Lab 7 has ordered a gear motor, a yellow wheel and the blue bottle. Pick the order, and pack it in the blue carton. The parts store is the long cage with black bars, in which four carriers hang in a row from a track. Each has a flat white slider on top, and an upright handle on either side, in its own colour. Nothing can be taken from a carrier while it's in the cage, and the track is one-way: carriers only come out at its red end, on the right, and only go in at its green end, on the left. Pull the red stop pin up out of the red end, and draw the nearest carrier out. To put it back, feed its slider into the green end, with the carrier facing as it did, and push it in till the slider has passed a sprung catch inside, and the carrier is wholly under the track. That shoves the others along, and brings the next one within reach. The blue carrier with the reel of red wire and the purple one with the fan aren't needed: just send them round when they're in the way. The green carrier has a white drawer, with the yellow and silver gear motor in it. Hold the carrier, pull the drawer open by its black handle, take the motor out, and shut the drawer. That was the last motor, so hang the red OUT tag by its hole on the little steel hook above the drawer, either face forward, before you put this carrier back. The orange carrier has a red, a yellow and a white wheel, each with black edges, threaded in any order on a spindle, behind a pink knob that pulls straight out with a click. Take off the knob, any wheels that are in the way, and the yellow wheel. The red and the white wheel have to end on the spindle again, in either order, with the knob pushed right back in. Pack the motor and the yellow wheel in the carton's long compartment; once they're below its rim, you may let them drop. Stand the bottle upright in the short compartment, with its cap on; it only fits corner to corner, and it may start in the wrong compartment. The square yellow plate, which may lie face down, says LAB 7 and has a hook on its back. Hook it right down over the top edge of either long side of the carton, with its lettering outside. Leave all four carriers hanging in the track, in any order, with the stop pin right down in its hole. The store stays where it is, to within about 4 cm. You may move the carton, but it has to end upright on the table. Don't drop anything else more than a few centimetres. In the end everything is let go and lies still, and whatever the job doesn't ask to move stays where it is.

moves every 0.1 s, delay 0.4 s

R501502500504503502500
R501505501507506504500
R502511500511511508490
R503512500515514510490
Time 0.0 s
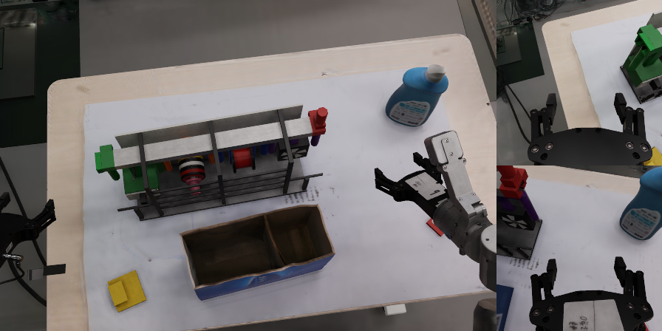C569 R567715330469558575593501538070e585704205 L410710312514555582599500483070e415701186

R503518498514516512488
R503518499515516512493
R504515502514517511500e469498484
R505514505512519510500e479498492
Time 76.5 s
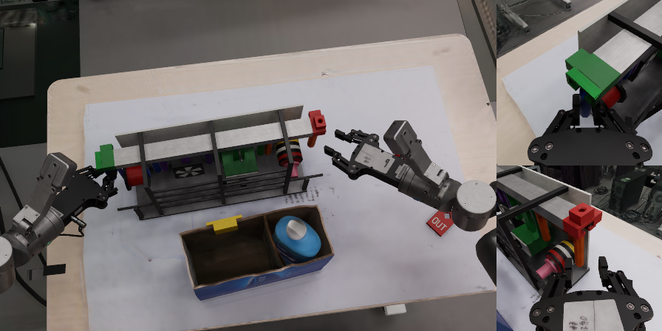C569 R541722344421526556558500582031e614677236 L440726332549544575584501445014e393683205

L502499500500500499514
L502499500500500499506
hold
L502500499
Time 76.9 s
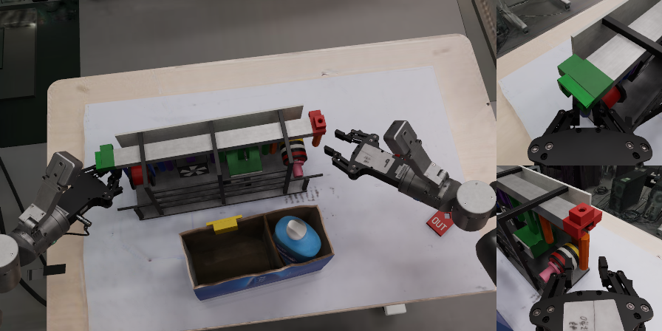C569 R541722344421526556558500582031e614677236 L441726333549544575583501445014e393683206

hold
hold
hold
hold
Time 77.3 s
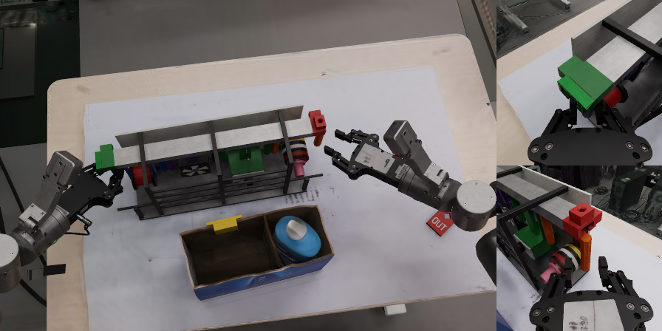C569 R541722344421526556558500582031e613677236 L441725333549543575584500445020e393683205

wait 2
R494503506500499500494 L497497494
R489505510500500500494 L493495490
R487504511 L490495490
R491502507 L491498493
R494501505500500500491 L492498494
R495501504500500500491 L492498494
R495502504500500500494 L492497494
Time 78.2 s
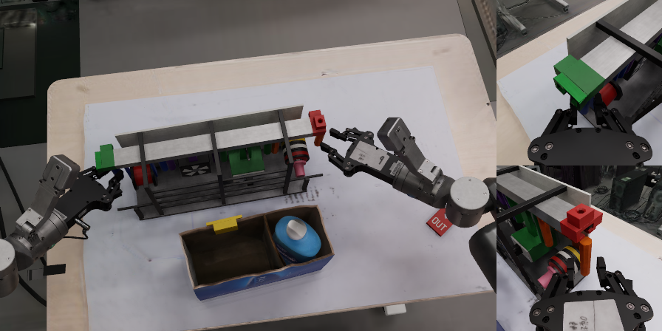C569 R538724347421526556558500582026e611679238 L441723330550543575583499445020e392682203

R496502504 L493498495
R496501503 L492498495
R496501503 L492498495
R496501502 L493499497
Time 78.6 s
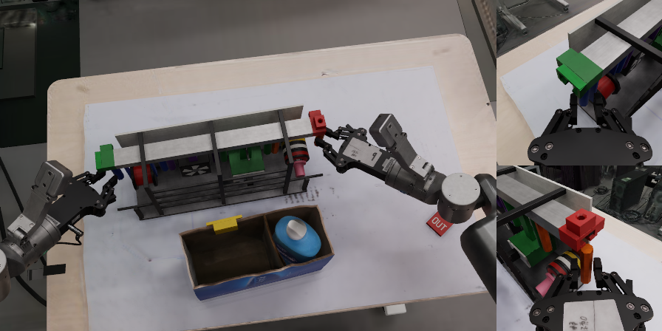C569 R536724348421526556558500582018e609680240 L439722327550543575583499444020e390680201

R498501502 L495500499
L496500500
R499500500500500500482 L497501500
R499500500500500500482 L497501500
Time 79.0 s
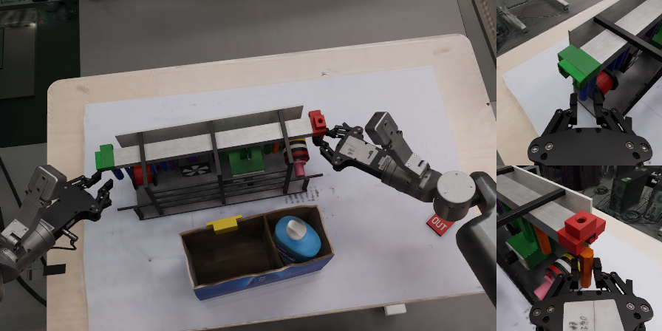C569 R534725349421526556558500582018e608680241 L438721325550543575583499445020e389679199

R499500500500500500487 L497501500
R499499500500499500487 L497501500
R499499500500499500487 L498500501
L498500501
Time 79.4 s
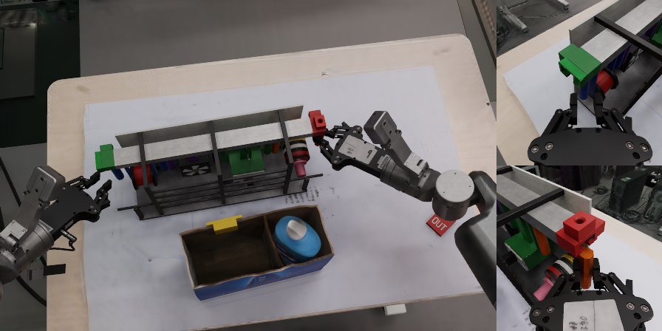C569 R534725350421526556558500581014e608681241 L437721325550543575583499445020e388678199

L498500501
L498500501
L498500501
L498501500
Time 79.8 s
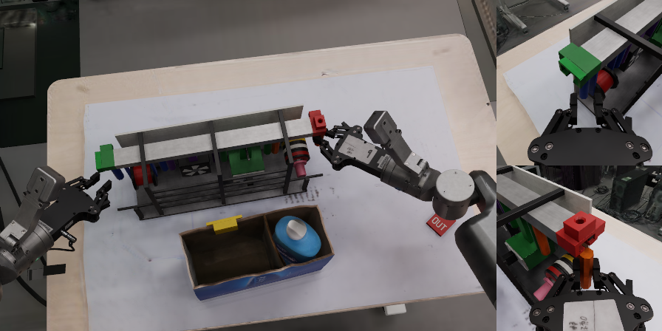C569 R534725350421527555558500582014e608680241 L437721325550543575583500445020e388678198

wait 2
R512500502 L497494499499498500500
R525500503 L495487498498497499500
R535500505 L495475495498495497508
R537501507 L493469494497492497508
R546501509 L493467493496493497511
R554500510 L494467493496493497507
R553487511 L495466494497492497500
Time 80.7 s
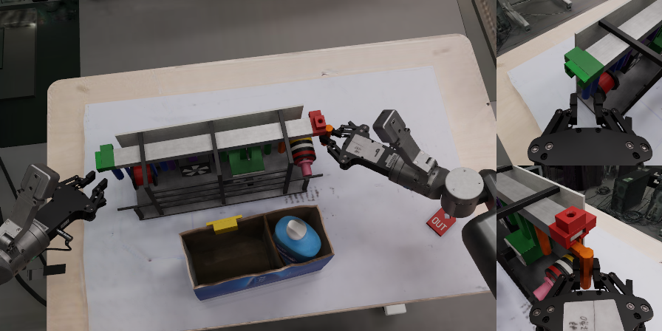C569 R541725350420526554556501583014e608679242 L435716324547544577586496449022e387676197

R546473511499501500490 L499465494497493497500
R524449511500499502490 L506466495497493498500
R509437509500499502490 L511466497498493498500e509517507
R496431505501497501490e511485497 L522469500499494498500e515525516
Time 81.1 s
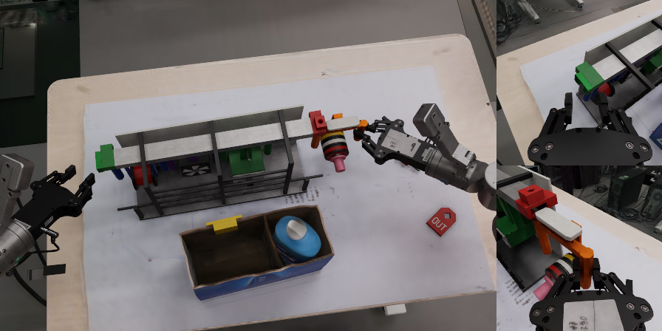C569 R559725353420528554556501583014e609676243 L432702322540546579591488461032e385672194

R493433504501497501490e508487500 L527472503499495498500
R479438503500495502490 L533477504499497500500
R467446501499493501490 L535481506500498500500
R453459499500492500490 L539484506501499500500
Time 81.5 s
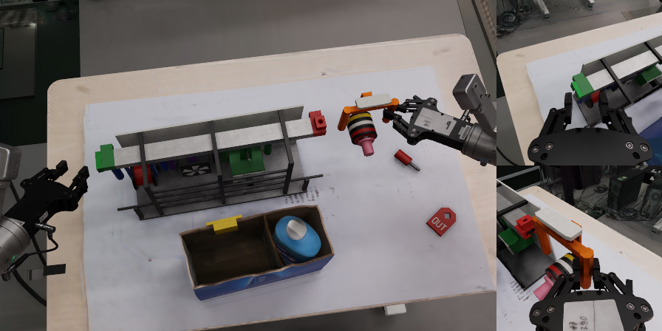C569 R564704355418529550554505584014e613670245 L435690320531550581595484473032e387676196

R445471497499492499490 L538487506e514506533
R439484494498492499490 L539488506500500500500e512500534
R439488494499492499490 L536489506500499502500
R439495493499491499490 L538489506500499502500
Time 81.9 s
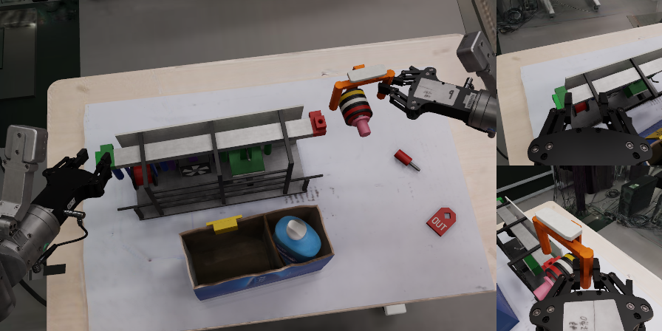C569 R552684355414529543547507588014e613666248 L447684323526551582597485479032e394684208

R438496494499492499490 L538490506
R438499494498492498490e472510522 L531492505500500500500e512494527
R438499493498492499490e469510523 L523495504e504489521
R438496494498492500490 L510498503
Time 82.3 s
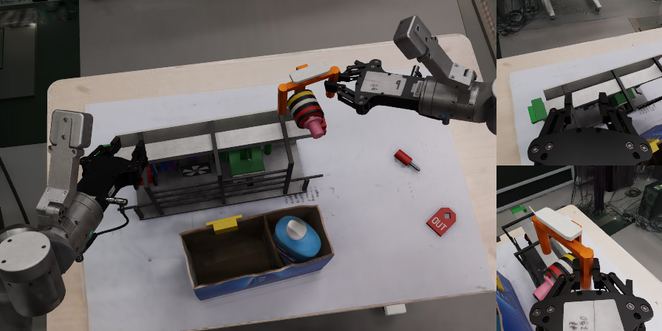C569 R528681352411532532536509593014e607668255 L461680326522552582597487481032e400685221

R439499494498492499490 L504500501
R451499495499494499490
R463499497499496500490 Le492491503
R484498500 Le492490503
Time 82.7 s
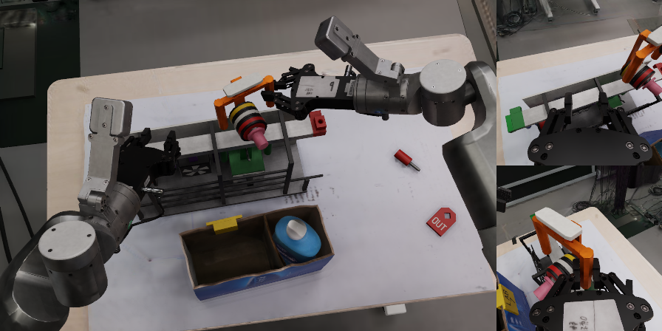C569 R503682348409536520526511596014e595670263 L470677328522552582597487481032e405685230

R495498500
R501498502
R501498502
R501498501
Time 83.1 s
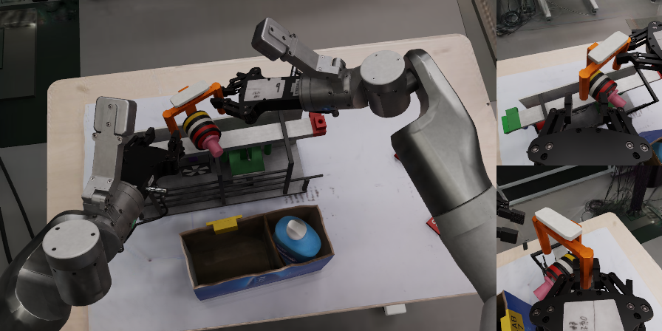C569 R487683346408537513520513597014e587670268 L470677328522552582597487482032e404683231

R500497500
R500497500
R501498501
R501498501
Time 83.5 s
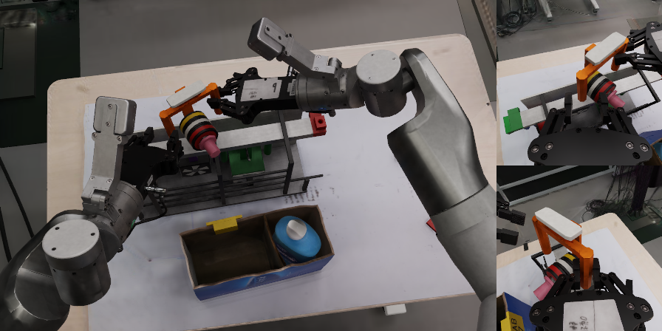C569 R487683346408538514520513597014e586670269 L470677328522552582597487481032e403682231

R501498501
R501498501
R501498501
R501498501
R500498501 L501505506500500500495
R500498501 L502509511499501499495
L502509510
L501506509
L503506507
L503505506
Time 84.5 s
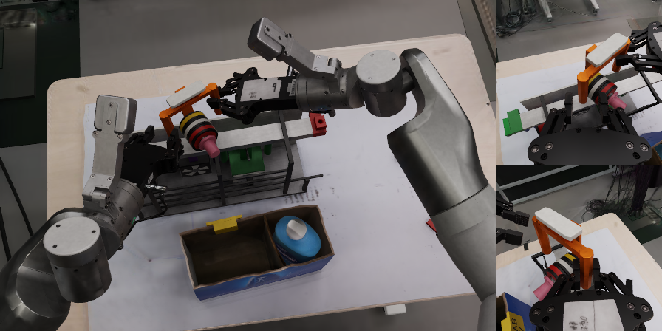C569 R487682346408538514520513597014e586670269 L471679330523553582597486481029e403682231

L502504505
L502503506500501499490
L503503506500500499490
L502504506500500500493
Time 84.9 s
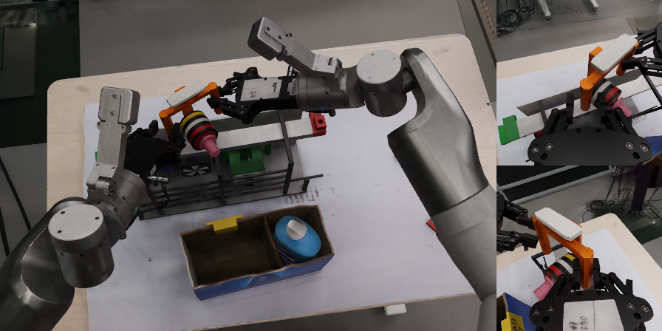C569 R487682346408537514520513597014e586670269 L471682333524553581597486481028e404683232

L503503503
L501501502
hold
L501499500500500500482
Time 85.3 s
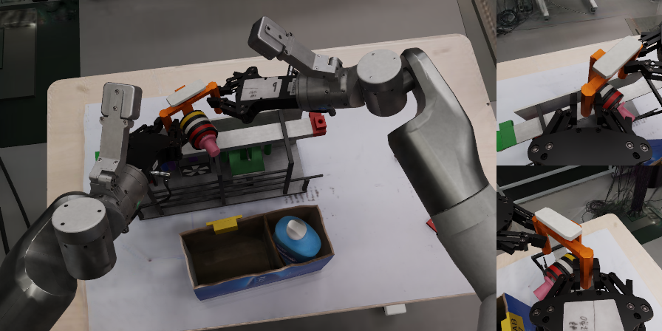C569 R487682346408537514520513597014e586670269 L472683335524553581597486480019e405683232

L501499500500500500482
L500500500500500500487
L500500500500500500487
L500500500500500500487
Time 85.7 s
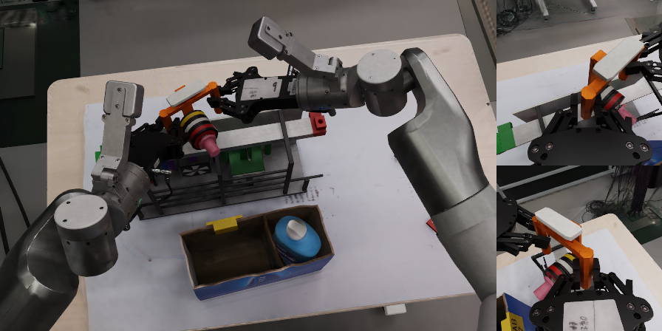C569 R487682346408537514520513597014e586670269 L472684336525553581597485480014e405683233

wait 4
R500500500500500500514
R500500500500500500511
R500500500500500499508
R500502499 L501498500
R500502499 L500498500
R500504499
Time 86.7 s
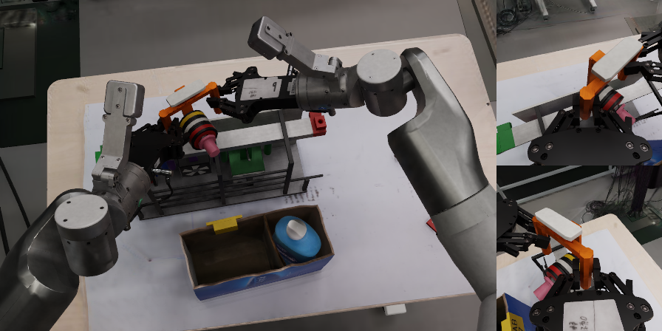C569 R487681346408537514520513597023e586670269 L472684336525553581597486480014e405683233

R500504499
R509501498
R517497496
R522497486498504494500
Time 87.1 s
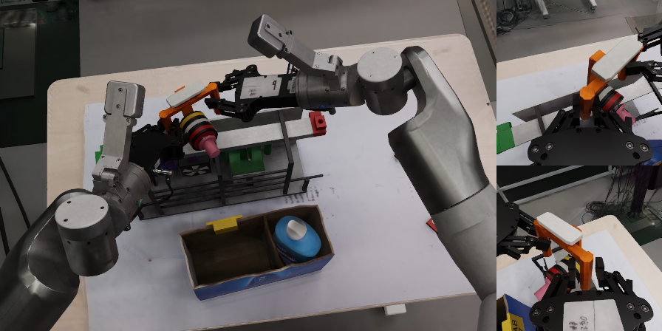C569 R487681346408537514520512597024e587670268 L472684336525553581597486480014e405683233

R522498475496508489500
R513501467495510486511
R505505465495511484511
R499505470496508487507
R498503478497506491500
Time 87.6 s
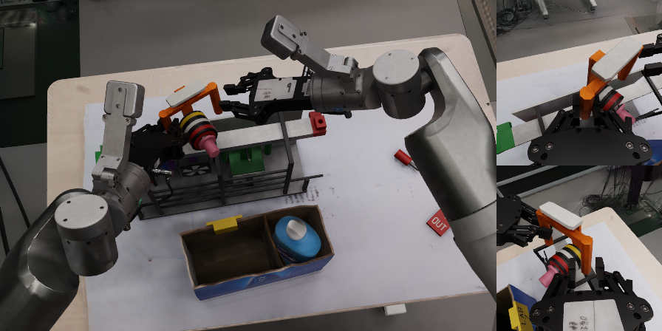C569 R495679342413545519527514595024e592669265 L472684336525553581597486480014e405683233

R498503484497507493500
R496503485498506493500
R499506487498506492500
R501506489498506492500
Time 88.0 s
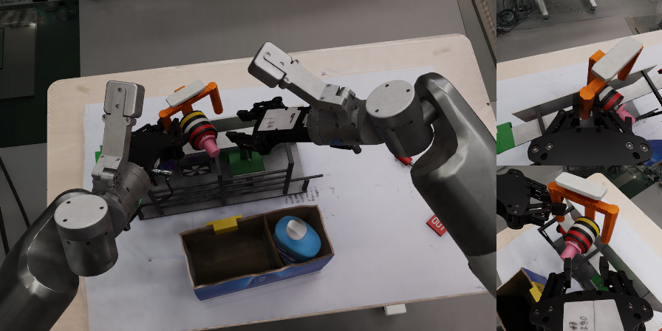C569 R498681332427562528544512589034e597670262 L472684336525553581597486480014e405683233

R500506492499507493500
R498506494500507494500
R495507493499506494500e496491507
R494506493499507495500e497486509
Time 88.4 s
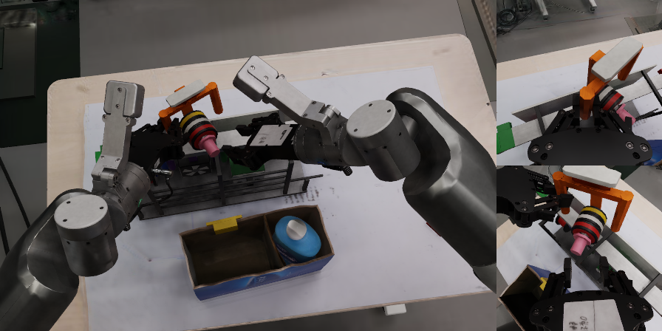C569 R497682326436569532554511584034e598666263 L472684336525553581597486480014e405683233

R494506496500509494500
R492508497499510494500
R488509498500512494500e486482516
R488509500500514494500e483478518
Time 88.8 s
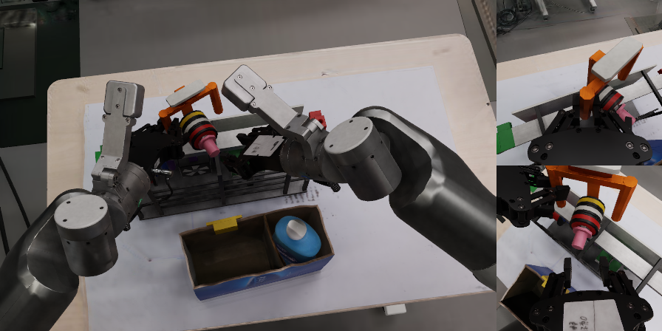C569 R496683325445574539564508576034e597661266 L472684336525553581597486480014e405683233

R490508500501512494500
R490507501501510495500
R493506500500505498500
R497504499e498491503
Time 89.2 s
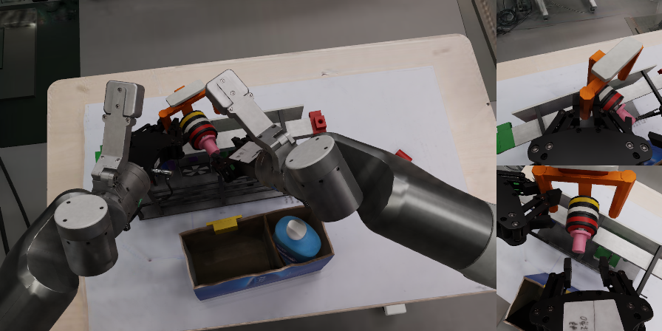C569 R492686325460578548579503562034e592656271 L472684336525553581597486480014e405683233

R501503500e502490501
R502502500
R501502499
R501503499
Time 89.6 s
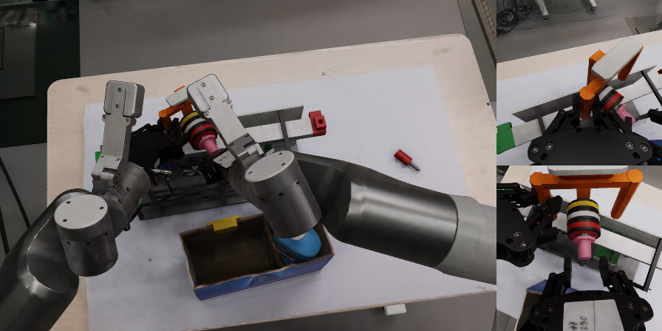C569 R489687325466578552584500554034e587653275 L472684336525553581597486480014e405683233

R501503499
R500503499
R500503499
R501503499
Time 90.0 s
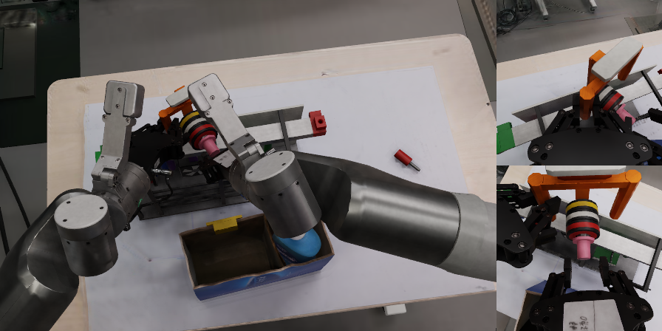C569 R490687325467578552584499554034e587651275 L472684336525553581597486480014e405683233

R501503499
R500503499
R500503499
R500503499
R500503499
R500503499
R500502499
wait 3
R497508506499500500500
R493515512
R493518512
R494516508e494494504
R498509504e498491503
R502501503
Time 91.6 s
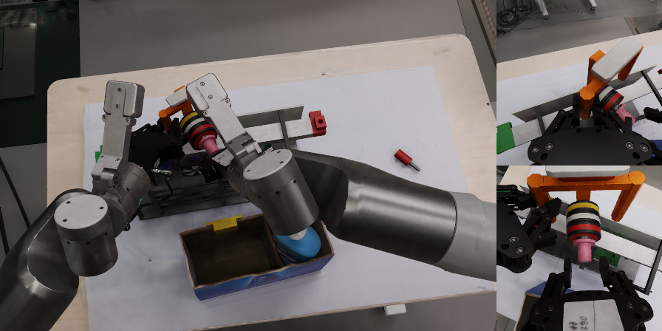C569 R488690328467578552584499554034e586651275 L472684336525553581597486480014e405683233

R501499502500500500466
R501500501499500500466
R501500501499501499479
R501500501500500500483
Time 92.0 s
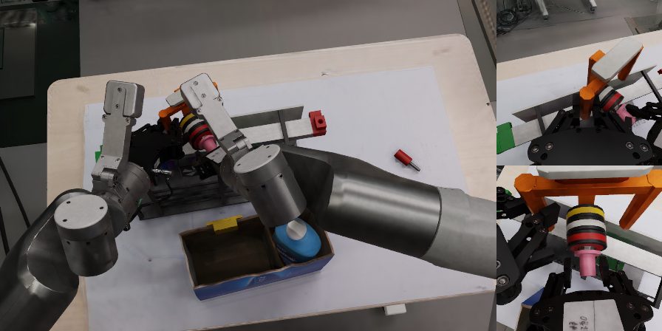C569 R487694329467579551584500555034e585651276 L472684336525553581597486480014e405683233

R501500501500500500483
R501500500500500500483
R502499499
R503498499
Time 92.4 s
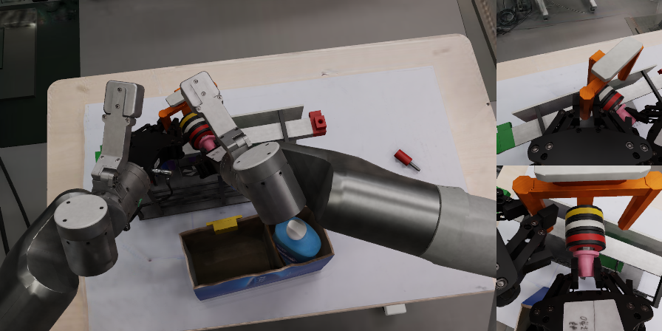C569 R486694329467579551584500555018e585651276 L472684336524553581597486480014e405683233

R503498498
R503498497
R504498496e506488499
R505497495e507486499
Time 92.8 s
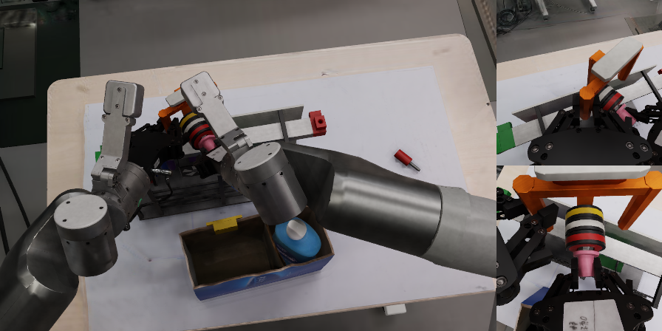C569 R487694329467579551584500555018e585650276 L472683336525553581597485480014e405683233

R506497494
R505497494
R505498495
R504498495
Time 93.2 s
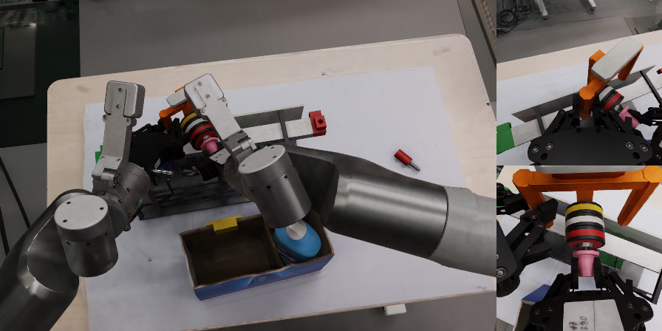C569 R488693327467580551584500555018e587649276 L472683336525553581597486480014e405683233

R504498495e505490499
R504498495e505488499
R504498498
R502499499
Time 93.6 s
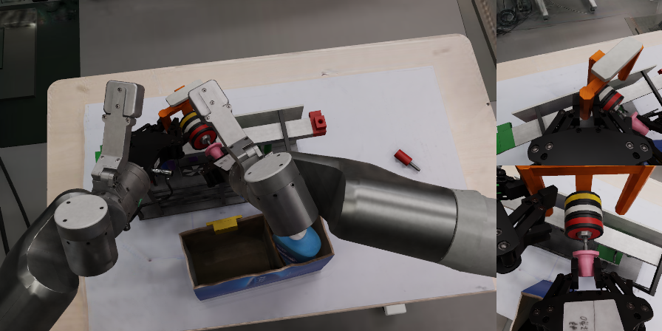C569 R490693325467580551584500555018e589646275 L472684336525553581597486480014e405683233

hold
hold
hold
R506498494
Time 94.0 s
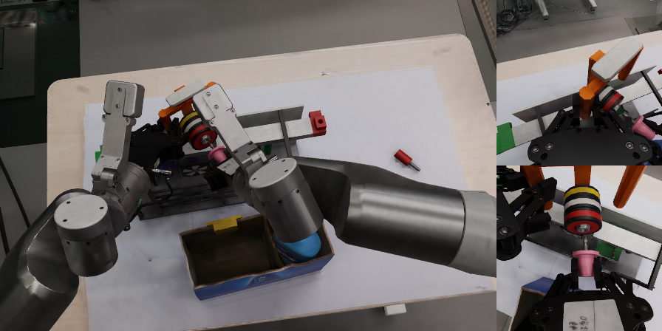C569 R491692324467579551584500555017e591644274 L472684336525553581597486480014e405683233

R511497489501501500490
R529501502507504501490
R544506516512506503490
R553514521512507503490
R552516520511507503490
R551523513509506502490
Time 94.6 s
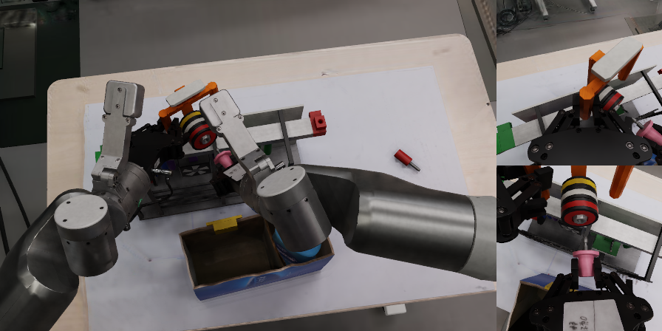C569 R496691323467576556585498553017e597645271 L472684336525553581597486480014e405683233

R551529507508505502490
R548537499505503502490
R547541495503502502490
R544544490502501502490
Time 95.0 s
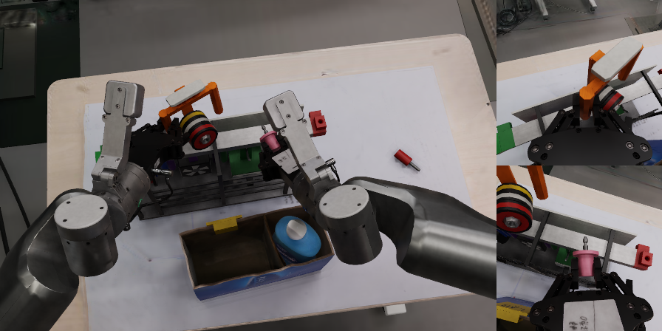C569 R516695333469562572589494544017e611648258 L472684336525553581597486480014e405683233

R543546487501501502490e515505468
R540548484500500502490e511504472
R539548484
R539548483499500501490
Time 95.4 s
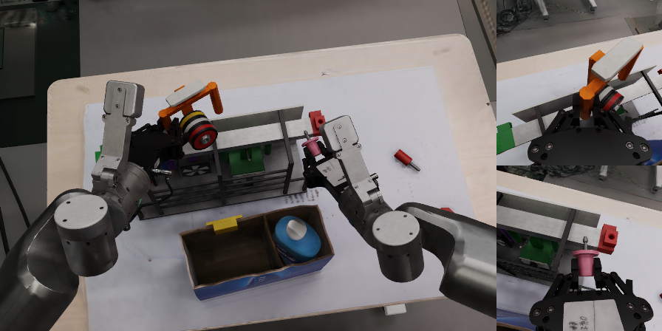C569 R534709333467554577590495542017e621649245 L472684336525553581597486480014e405683233

R537547482500499502490
R538548481499499501490
R537549481499499501490
R531539485
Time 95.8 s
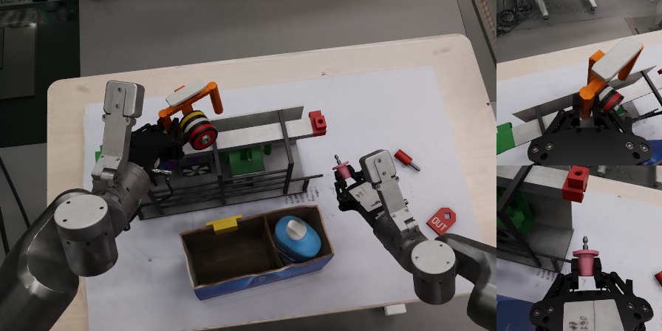C569 R548726328464551578590498544017e625650236 L472684336525553581597486480014e405683233

R523531488499499500490
R509514494
R504507497
hold
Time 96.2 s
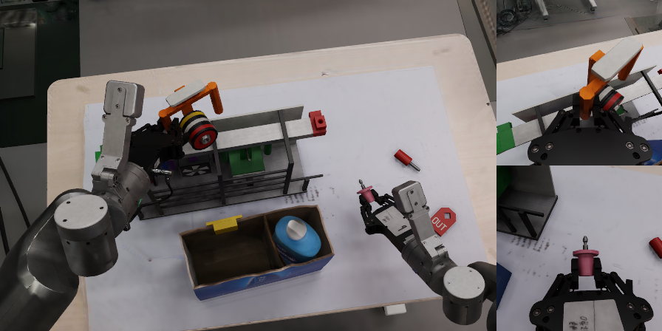C569 R562744321461550577589500545017e626652233 L472684336525553581597486480014e405683233

hold
hold
hold
hold
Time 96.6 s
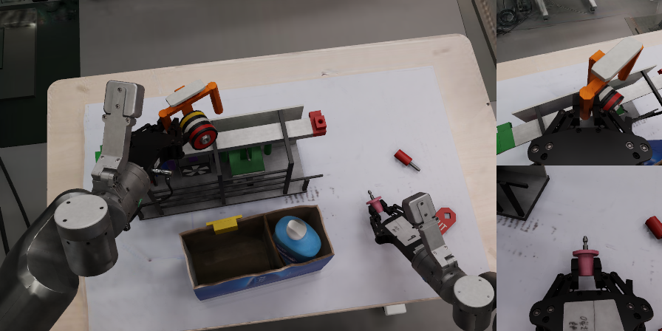C569 R565747320460550577589500546017e625653233 L472684336525553581597486480014e405683233

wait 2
R500504501
R500508500
R500509499
R500506499
R500505500
R500507500
R500508499
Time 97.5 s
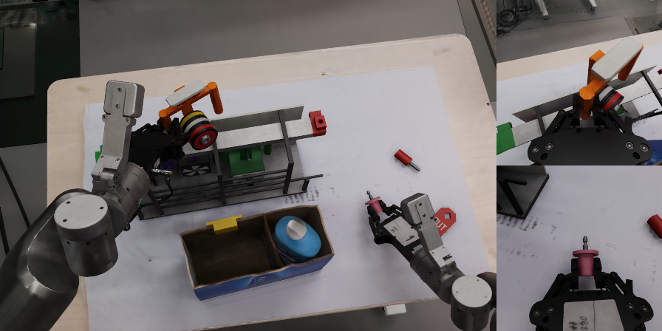C569 R565749320460550577589500546017e625654234 L472684336525553581597486480014e405683233

R500507499
R499504499
R499502499
R500501499500500500519
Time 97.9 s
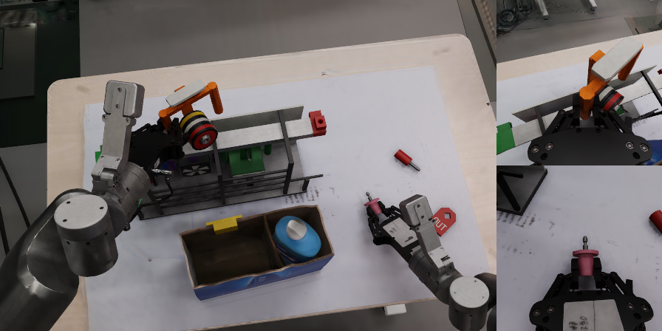C569 R565752321460550577589500546017e624656234 L472684336525553581597486480014e405683233

R500501499500500500519
R500501499499500500515
hold
hold
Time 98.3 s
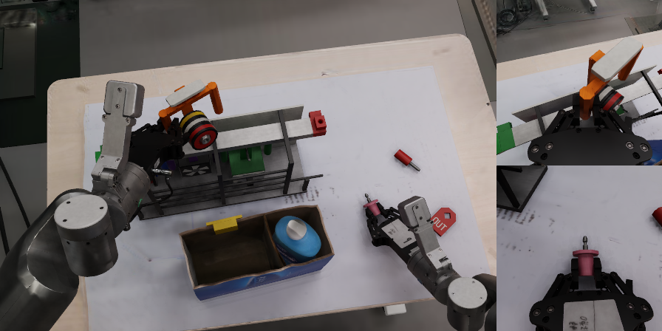C569 R564753320460550577589500546019e624657235 L472684336525553581597486480014e405683233

hold
hold
hold
hold
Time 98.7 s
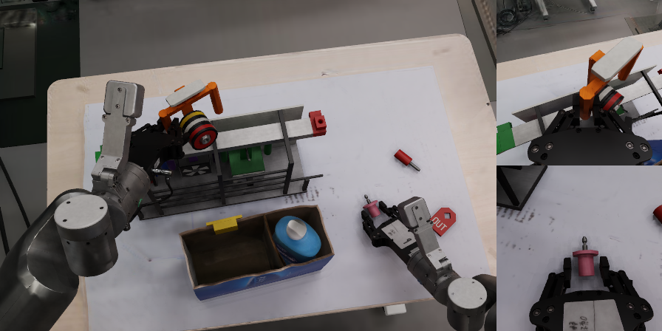C569 R564753320460551577589501546035e624656234 L472684336525553581597486480014e405683233

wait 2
R500488501
R499476501
R487461510504501500505
R475453517507502501505
R464450519508501503516
R464453520508502503514
R463454521508502502520
R461453520507501502513
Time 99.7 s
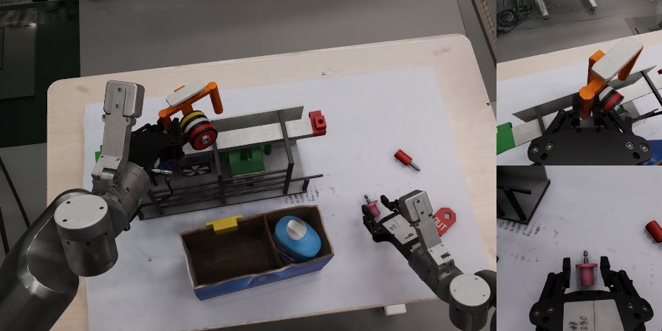C569 R560740322462548579590499544039e625652233 L472684336525553581597486480014e405683233

R460453520507501503507
R459454519508501503500e491514514
R456457516508500503500e488517516
R455460513507499503500
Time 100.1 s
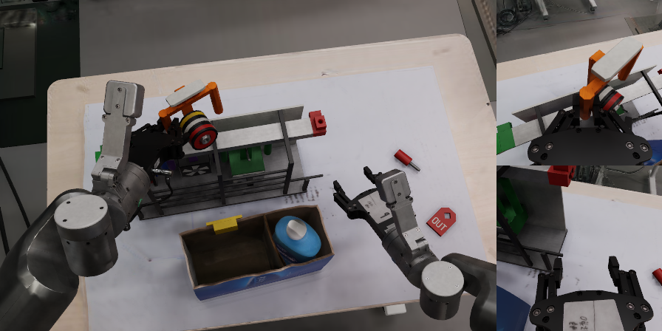C569 R546723330463539584591497541062e624653237 L472684336525553581597486480014e405683233

R451464509506498503500
R448464507506497503500
R444474499505495503500
R442480494504493503500e475523520
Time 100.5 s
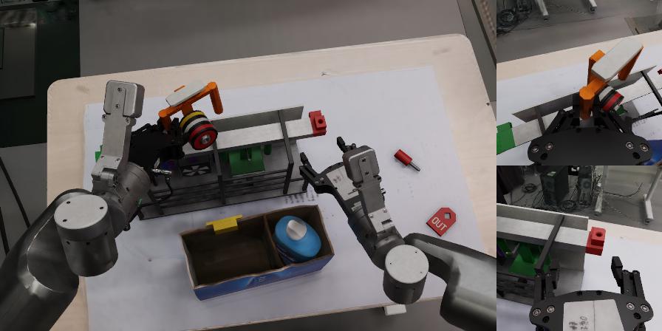C569 R529706336463530588592496540063e619658244 L472684336525553581597486480014e405683233

R441490488502492503500e474525517
R443495486501492504500
R454498487500493503500
R466499490501495501500
